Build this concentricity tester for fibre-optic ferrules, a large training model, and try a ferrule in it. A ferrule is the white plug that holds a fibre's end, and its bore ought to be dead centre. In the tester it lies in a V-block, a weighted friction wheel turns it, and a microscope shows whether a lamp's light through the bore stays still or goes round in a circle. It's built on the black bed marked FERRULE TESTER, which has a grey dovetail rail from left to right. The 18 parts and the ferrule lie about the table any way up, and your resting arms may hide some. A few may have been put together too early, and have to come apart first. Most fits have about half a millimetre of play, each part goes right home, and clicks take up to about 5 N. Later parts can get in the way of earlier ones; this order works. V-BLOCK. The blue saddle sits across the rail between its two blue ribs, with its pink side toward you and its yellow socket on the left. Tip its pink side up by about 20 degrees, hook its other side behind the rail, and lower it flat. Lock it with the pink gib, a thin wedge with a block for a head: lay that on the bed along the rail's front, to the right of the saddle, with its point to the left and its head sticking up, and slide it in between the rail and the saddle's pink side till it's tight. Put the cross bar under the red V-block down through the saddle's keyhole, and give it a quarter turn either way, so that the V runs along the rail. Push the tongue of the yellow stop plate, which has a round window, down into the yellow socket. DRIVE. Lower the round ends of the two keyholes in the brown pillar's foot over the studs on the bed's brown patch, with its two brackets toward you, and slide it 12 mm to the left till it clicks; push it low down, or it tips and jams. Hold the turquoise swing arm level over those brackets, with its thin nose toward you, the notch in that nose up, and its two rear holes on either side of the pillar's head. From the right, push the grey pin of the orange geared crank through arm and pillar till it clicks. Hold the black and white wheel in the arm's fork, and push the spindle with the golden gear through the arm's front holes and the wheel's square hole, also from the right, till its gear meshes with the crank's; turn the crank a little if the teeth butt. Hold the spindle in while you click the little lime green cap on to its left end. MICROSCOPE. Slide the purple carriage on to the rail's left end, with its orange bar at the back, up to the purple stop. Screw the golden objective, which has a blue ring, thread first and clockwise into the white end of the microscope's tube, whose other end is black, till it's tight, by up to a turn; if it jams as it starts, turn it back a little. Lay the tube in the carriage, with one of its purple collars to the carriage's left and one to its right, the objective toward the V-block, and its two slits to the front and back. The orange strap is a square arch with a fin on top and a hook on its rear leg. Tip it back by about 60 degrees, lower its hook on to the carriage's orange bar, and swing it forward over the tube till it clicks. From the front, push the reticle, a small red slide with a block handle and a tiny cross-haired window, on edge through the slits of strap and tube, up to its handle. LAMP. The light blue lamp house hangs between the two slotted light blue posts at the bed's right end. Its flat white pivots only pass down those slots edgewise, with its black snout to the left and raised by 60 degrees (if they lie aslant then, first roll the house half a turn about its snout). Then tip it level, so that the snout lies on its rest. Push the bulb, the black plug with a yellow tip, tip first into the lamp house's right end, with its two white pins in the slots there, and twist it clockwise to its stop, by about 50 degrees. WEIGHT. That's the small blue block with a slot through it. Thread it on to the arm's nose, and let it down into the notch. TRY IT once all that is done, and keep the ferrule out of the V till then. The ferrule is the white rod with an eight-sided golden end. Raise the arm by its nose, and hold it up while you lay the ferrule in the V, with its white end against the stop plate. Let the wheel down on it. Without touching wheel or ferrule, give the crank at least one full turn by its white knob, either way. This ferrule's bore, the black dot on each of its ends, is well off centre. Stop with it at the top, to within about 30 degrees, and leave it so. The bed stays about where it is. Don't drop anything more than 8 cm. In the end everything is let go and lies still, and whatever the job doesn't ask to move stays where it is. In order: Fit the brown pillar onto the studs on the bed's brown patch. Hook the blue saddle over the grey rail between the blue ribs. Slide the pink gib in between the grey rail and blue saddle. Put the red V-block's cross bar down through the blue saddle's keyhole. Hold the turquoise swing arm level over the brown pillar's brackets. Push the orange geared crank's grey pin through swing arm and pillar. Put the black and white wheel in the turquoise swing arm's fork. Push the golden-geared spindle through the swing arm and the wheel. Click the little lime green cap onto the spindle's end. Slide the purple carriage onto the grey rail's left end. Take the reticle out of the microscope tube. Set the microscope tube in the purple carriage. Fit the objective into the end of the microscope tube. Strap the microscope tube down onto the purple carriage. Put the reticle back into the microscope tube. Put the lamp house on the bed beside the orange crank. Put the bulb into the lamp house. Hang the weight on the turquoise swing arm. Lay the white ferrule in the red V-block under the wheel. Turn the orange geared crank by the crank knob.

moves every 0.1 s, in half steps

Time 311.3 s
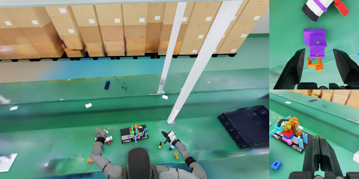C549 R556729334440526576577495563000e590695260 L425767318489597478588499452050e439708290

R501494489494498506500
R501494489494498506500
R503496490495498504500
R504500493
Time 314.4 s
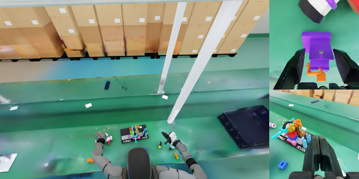C549 R555728332438525574577500564000e590696258 L423777315488597478588500453044e439712290

L504506500498500499460
L505504498498500499464
L505504498498502499465
L505504498498502499465
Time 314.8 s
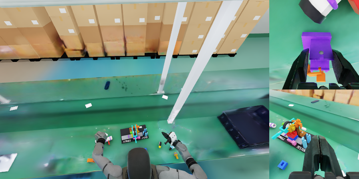C549 R555728332438525574577500564000e590696258 L423777316488597477589500454036e440712290

L504504497498502499465
L504504497
L504504497
L501504498
L501504498
L501504498
L503504499
L503504499
L503504499
L503488499
L500472500502500501490
L495452502501502503490
L485440503503504506490
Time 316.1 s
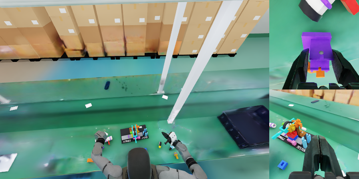C549 R555728332438525574577500564000e590696258 L423772316488597478588500452036e438709289

L474444511506518510490
L467452519507532513490
L469460529508540515490
L475462534509544514490
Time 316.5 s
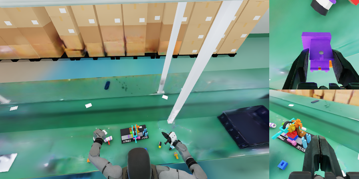C549 R555728332438525574577500564000e590696258 L419764319479597485577507437036e436704287

L485464537509544512490
L490464540509546512490
L500466543508546511490
L505468546506546510490
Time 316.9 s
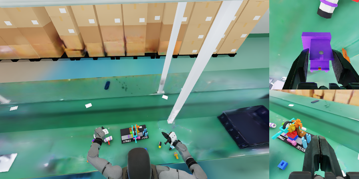C549 R555728332438525574577500564000e590696258 L419759326471596495557513419036e436701286

L510470544507546508490
L513472543505544507490
L520474543505546507490
L524474545504546509490
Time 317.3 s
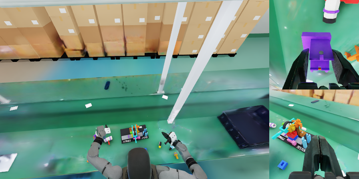C549 R555728332438525574577500564000e590696258 L422756332468595505533516407036e436699287

L530476541502546508490
L533478540502546508490
L535480537502546508490
L537482536502548508490
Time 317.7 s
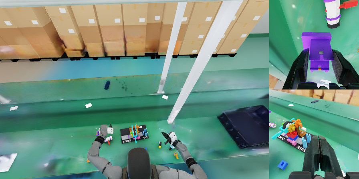C549 R555728332438525574577500564000e590696258 L428754338467594513506516401036e437698288

L539484532503548506490
L540484531502548505490
L542486527501546507490
L543488525501546507490e503506504
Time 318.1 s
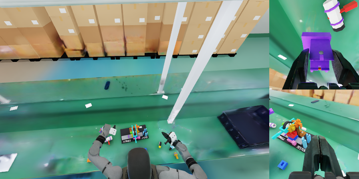C549 R555728332438525574577500564000e590696258 L434753341469593521478514403036e437697289

L544492519501546507490e501508503
L547492518503548506490
L548492517503548506490
L546496511502548505490
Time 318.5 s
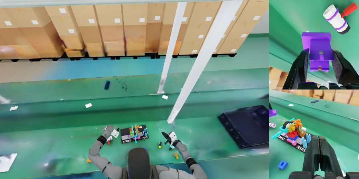C549 R555728332438525574577500564000e590696258 L442754342472592527452511413036e438699289

L545502506500546504490
L544504503500546504490
L542508498500546504490
L542510493498548504490
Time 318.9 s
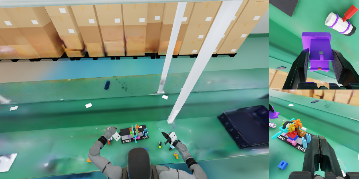C549 R555728332438525574577500564000e590696258 L448757341478592531430507429036e438699289

L541514488496548503490
L535518485496546503490
L532520479495546502490
L530524473493546501490
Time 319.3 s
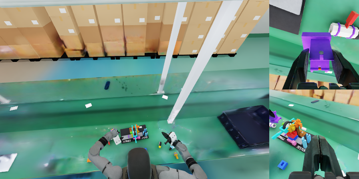C549 R555728332438525574577500564000e590696258 L454761338486594532413504451036e437699289

L526526469491544500490
L522528467489540499490
L512518477494528499490e495512493
L508514481494522499490e495512493
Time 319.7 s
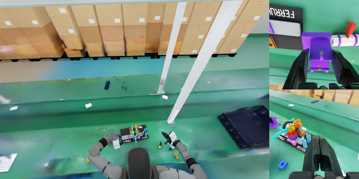C549 R555728332438525574577500564000e590696258 L457767331492596527405501470036e437700288

L509508487496520498490
L509498496499516497490
L506502497499510497490
L504506497498508499490
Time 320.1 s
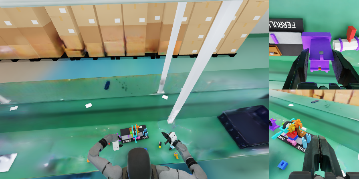C549 R555728332438525574577500564000e590696258 L459768329496597524402501479036e436701287

L502504501
L502506505
L501506507
L501508510
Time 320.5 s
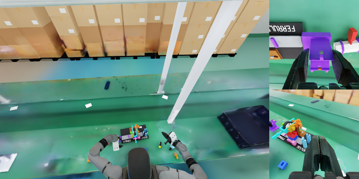C549 R555728332438525574577500564000e590696258 L459770328496597523402500482036e437702288

L501508510
L501508512
L499506511
L499502511
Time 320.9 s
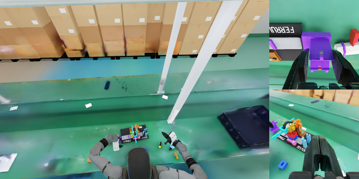C549 R555728332438525574577500564000e590696258 L459772329496597523402500482036e437703289

L500498509
L502496508
L501496507
L501496507
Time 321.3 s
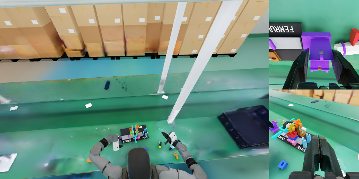C549 R555728332438525574577500564000e590696258 L459772329496597523402500481036e437703289

L502496505
L502496505
L502496505
hold
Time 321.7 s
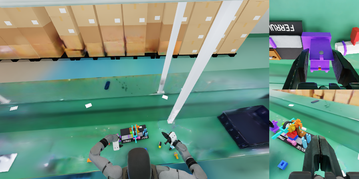C549 R555728332438525574577500564000e590696258 L459772330496597524402501481036e437703289

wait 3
L504502500
L505506503503500499490
L507508504
L508510506504498502490
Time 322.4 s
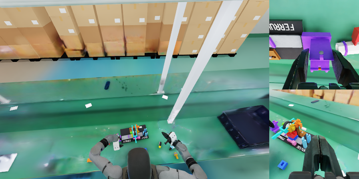C549 R555728332438525574577500564000e590696258 L459773330496597525402501480036e438704289

L509508505
L504504502
hold
hold
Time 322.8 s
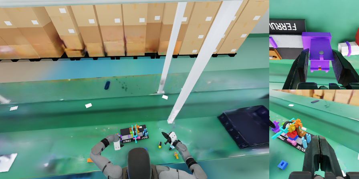C549 R555728332438525574577500564000e590696258 L460773331496596526402501480036e438705290

hold
L499502497
L500502496
L500502496
hold
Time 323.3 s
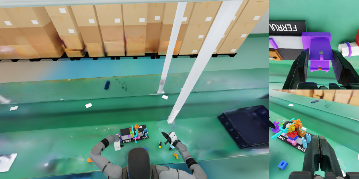C549 R555728332438525574577500564000e590696258 L461773330496596526402501480036e438705290

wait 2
L500500500
L504500500
L508500502
L513500500
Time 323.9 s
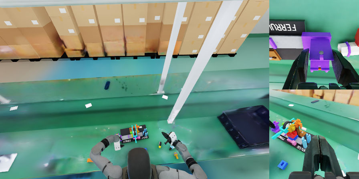C549 R555728332438525574577500564000e590696258 L461773331495596526402500480036e438705290

L517500502
L517500502
L521500502
L515498501
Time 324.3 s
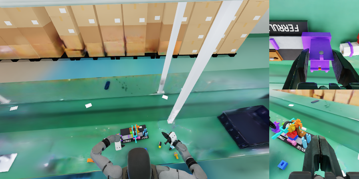C549 R555728332438525574577500564000e590696258 L462774331494596526402499480036e439705291

L517498502
L521498502
L521498502
L519498503
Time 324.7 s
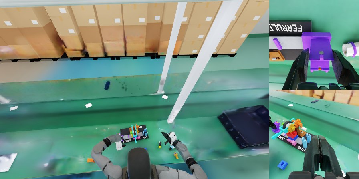C549 R555728332438525574577500564000e590696258 L464774331494596526402500480036e440706291

L519498503
L519498503
L520498504
L517498502
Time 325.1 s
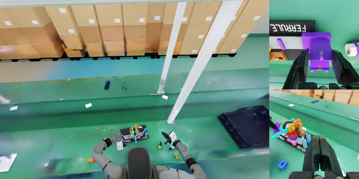C549 R555728332438525574577500564000e590696258 L466774332494596526402500480036e440706292

L515498501
L511498501
L509498500
L509498500
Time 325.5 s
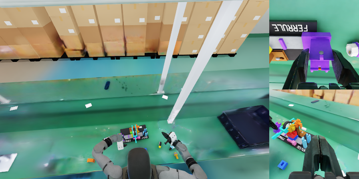C549 R555728332438525574577500564000e590696258 L466774332494596526402500480036e441706293

L509498500
L506498501
L506498501
hold
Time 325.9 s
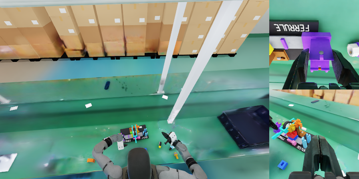C549 R555728332438525574577500564000e590696258 L467773332495596526402500480036e441706293

hold
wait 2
L500500500500502500514
L500500500500502500511
L500500500500502500509
